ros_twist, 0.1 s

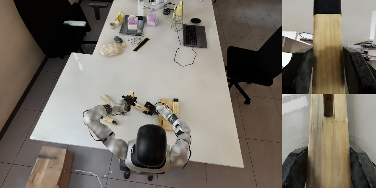R 347 29 20, 27 64 -71, 92 -40 -1, 35. L 370 111 149, 71 -37 -60, 34 93 -16, 26. Camera -146 40 1057, 52 3 -86, 9 -100 3

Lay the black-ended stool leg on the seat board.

right_twist: {linear: {x: -0.057, y: -0.097, z: 0.089}, angular: {x: -0.01, y: 0.00, z: -0.57}}
right_gripper: {position: 0.000}
left_twist: {linear: {x: 0.000, y: -0.008, z: 0.046}, angular: {x: -0.47, y: -0.01, z: 0.24}}
left_gripper: {position: 0.000}
